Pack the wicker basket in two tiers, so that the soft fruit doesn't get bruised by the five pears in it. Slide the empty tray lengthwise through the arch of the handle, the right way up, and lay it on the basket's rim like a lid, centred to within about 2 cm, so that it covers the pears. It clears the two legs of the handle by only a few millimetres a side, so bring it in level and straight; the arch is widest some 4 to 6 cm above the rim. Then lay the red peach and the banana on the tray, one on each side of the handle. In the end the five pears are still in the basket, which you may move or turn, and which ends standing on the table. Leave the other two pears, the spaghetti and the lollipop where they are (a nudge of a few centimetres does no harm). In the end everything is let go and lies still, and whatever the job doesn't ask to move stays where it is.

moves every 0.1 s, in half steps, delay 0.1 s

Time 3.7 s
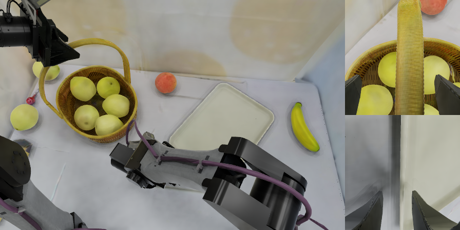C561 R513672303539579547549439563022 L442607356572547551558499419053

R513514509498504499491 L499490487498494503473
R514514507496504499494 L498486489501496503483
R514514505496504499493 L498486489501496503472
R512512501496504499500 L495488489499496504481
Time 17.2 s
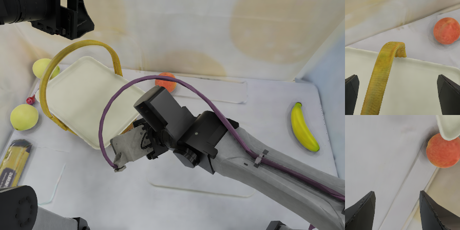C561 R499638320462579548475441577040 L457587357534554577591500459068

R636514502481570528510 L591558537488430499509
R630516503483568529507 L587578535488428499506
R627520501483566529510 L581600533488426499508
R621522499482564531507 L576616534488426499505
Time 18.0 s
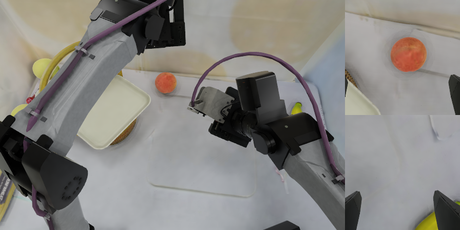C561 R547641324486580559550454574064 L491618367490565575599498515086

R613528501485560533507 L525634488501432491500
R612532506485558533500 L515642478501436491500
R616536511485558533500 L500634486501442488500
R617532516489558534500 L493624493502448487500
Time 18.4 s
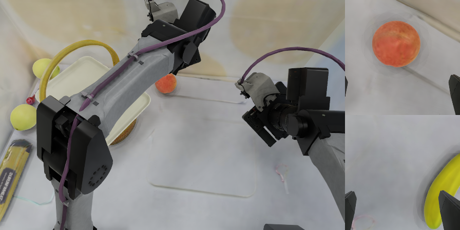C561 R570647323497584554578468553070 L496639364472569567590494543086

R615524527496558531500 L487596505505458489500
R610522533497558529500 L485578512503468492500
R587522535499554526500 L486550507502480497500
R567522533500552524500 L483532503502486501500
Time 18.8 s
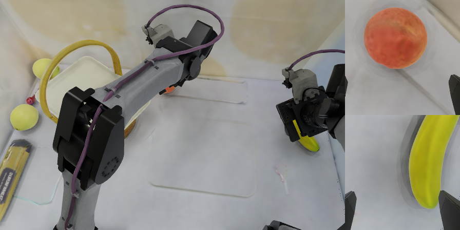C561 R591653325504588548595481526070 L496651365467571562581488557086

R538520530504540519500 L486518500502492504500
R523518530504532515500 L487516498501494506500
R512508522505520511500 L488516497500496507500
R509500518506514506500 L488516497500496507500
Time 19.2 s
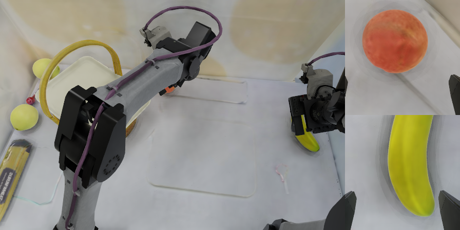C561 R594658327505589546599489511070 L496652366466571562580486559086

R510492517507510504500 L488516497500496507500
R509492516506508502500 L492514497
R509492516506506502500 L496508499
R509492516504506501500
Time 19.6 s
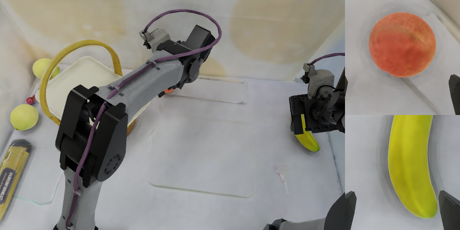C561 R595658327506588547599490508070 L494654365463570561579489560086

R507494512
R504496508
R502500504
hold
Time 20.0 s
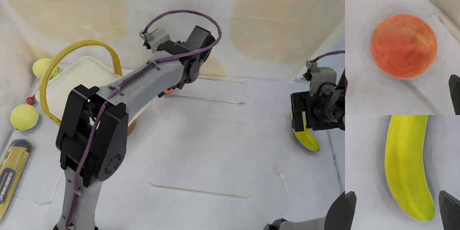C561 R595657329506588548599490506070 L494654366463569562579489560086

hold
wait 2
L499522509
L495542521
R509524508 L489562527497502501500
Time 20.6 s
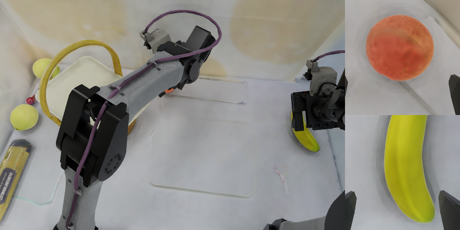C561 R595657329506588548599490506070 L495656367464569563579486560086

R515550517 L479570527493502503500
R512570515 L477560523493502503500
R502578504493498503500 L482550519494504501500
R493572493492496504500 L487538515494504501500
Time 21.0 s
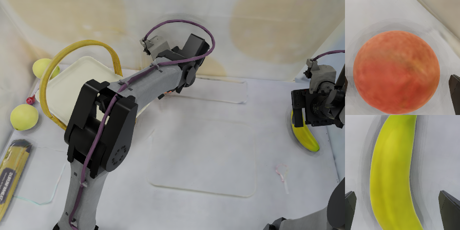C561 R599663336508585552599488504070 L492666372463568563578487561086

R490566486491498506500 L491532510493504500500
R488546482492498504492 L494520508494504498500
R486534478492498504492 L498508506
R486524478492498504494 L499500504
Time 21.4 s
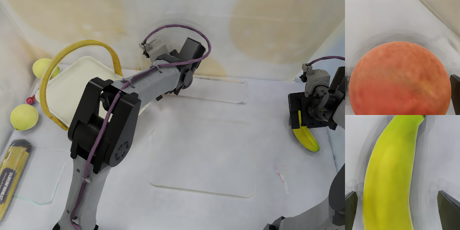C561 R600669336508586551599488505064 L491670373462569562578488561086

R486522478492498504500
R486522478492498504500
R486522478492496504500
R488520482493498503492 L501498503500502500492
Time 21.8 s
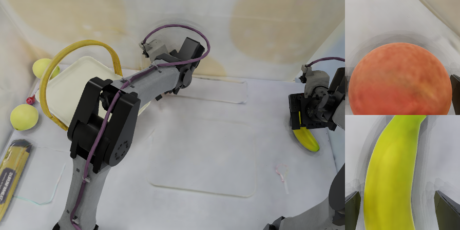C561 R599670335507587550599489505063 L491671373463570561579489560086

R491512489496498502492 L501496503500502500492
R494508494497498501484 L502496501500500500484
R497504498499498502484 L502496501500500500484
R497502498499498502484 L501496503501500498484
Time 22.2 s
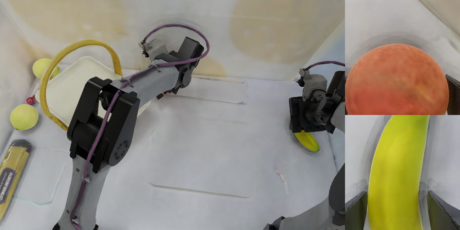C561 R598671334507587548599490505043 L491671373464570561579489560071

R496502499499498502484 L501496503500500500484
R497500501500498500484 L502496501500500500484
R497500501500498500484 L501496503502500501492
R497500501500498500492 L501496503503500499492
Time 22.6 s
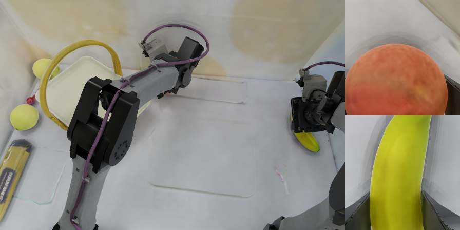C561 R598671334507587548599490505039 L491671373464570561579489560069

R497500501500498500492 L501496503503500499492
R497500501500500500492
hold
hold
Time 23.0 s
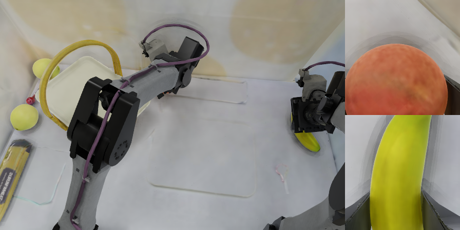C561 R598671334507588548599490506039 L491671374464570561580489560069

hold
hold
hold
hold
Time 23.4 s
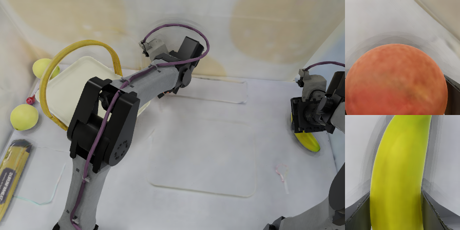C561 R598671334506588548599490506039 L491670374464570562580488559069

R498480499502496501490 L498474496499498502490
R496460499503492499490 L498450496
R463436504507474497490 L501424503
R437414515513458495490 L505402513509500497490
R406400526523444491490 L503372517518510495490
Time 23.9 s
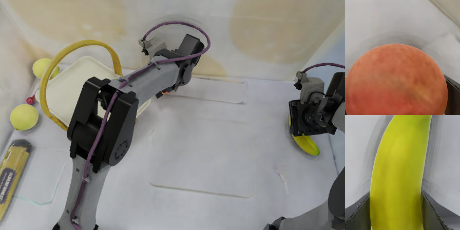C561 R592668330500590544599493515039 L490667372462572558580494560069

R384396528526436491490 L499346516524520497490
R370404521524434492490 L488320514530536498490
R363418514519434493490 L477316506530550506490
R361426510519436493490 L463336494520562513490
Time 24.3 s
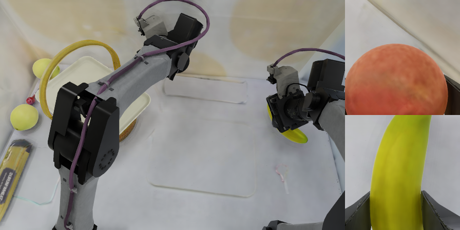C561 R571656332486586548587488547039 L490641376473561575586481547069

R361426510519438493490 L461354490512572518490
R360424512521438495490 L456366494504572519490
R359420516522438496490 L453368498500572517490
R357416519523440498490 L447364503501562510490
